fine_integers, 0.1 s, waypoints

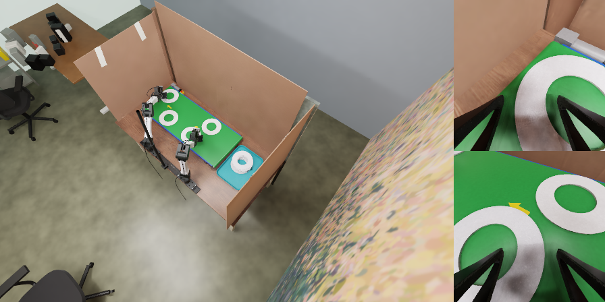R 391 -9 86, 62 41 -67, 55 -84 -1, 80. L 513 658 77, 57 48 -67, 64 -77 0, 80. Camera -278 -984 2001, 34 30 -89, 66 -75 0
39079,-942,8557,-25573,-7553,-11382,7959,51307,65814,7652,-24770,-9026,-11109,8019

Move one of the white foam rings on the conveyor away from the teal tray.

40576,-4239,12026,-25107,-7407,-12180,8046,51536,65926,12237,-24247,-8930,-11857,8078
